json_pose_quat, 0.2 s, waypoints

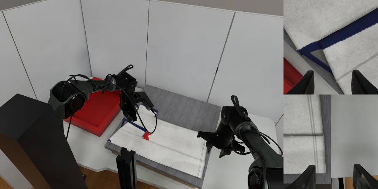R 246 -238 193, 2 1 -100, -10 -99 -2, 37. L 333 164 152, 3 5 -100, -72 -70 -6, 38. Camera -248 -110 899, 68 24 -69, 33 -94 0
{"right": {"position": [0.246, -0.238, 0.193], "rotation": [0.008, -0.999, 0.051, -0.011], "gripper": 0.037}, "left": {"position": [0.333, 0.164, 0.152], "rotation": [0.030, -0.921, 0.388, -0.002], "gripper": 0.038}}

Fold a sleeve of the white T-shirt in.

{"right": {"position": [0.256, -0.254, 0.203], "rotation": [0.000, -0.998, 0.046, -0.032], "gripper": 0.038}, "left": {"position": [0.364, 0.146, 0.154], "rotation": [0.051, -0.870, 0.489, -0.020]}}
